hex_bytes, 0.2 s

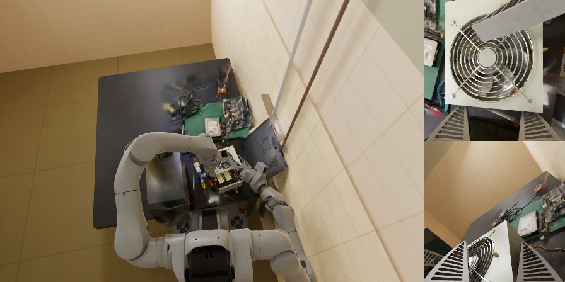R 96 1279 642, -54 23 81, 71 65 29, 79. L -35 1299 602, 0 96 26, 32 25 -91, 79. Camera 1537, -2 86 51, 100 2 0

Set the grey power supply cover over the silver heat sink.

84D7A08118088058025A47EC7B379580E7F680C55A
